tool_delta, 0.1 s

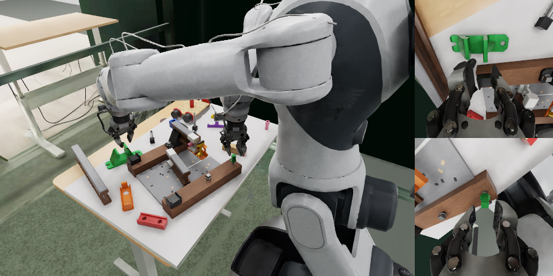R 97 603 722, 2 100 -1, 98 -2 20, 30. L -301 593 776, -13 98 17, 82 1 57, 22. Camera 698, 0 60 80, 100 0 0

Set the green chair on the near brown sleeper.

R500500508500500500499 L500500500500500500501
